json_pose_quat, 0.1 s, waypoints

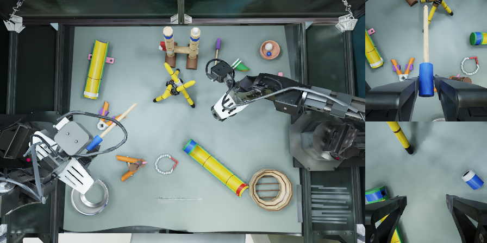R 98 -132 82, -12 27 -95, 57 -77 -29, 57. L -9 211 276, 36 -30 -88, -67 -74 -1, 17. Camera 3 -2 854, 7 0 -100, 0 -100 0
{"right": {"position": [0.098, -0.132, 0.082], "rotation": [0.150, -0.940, -0.306, 0.017], "gripper": 0.057}, "left": {"position": [-0.009, 0.211, 0.276], "rotation": [0.079, 0.906, -0.348, 0.227], "gripper": 0.017}}

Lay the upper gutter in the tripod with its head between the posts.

{"right": {"position": [0.079, -0.106, 0.098], "rotation": [0.167, -0.971, -0.158, 0.065], "gripper": 0.058}, "left": {"position": [-0.007, 0.207, 0.288], "rotation": [0.091, 0.904, -0.346, 0.234], "gripper": 0.000}}
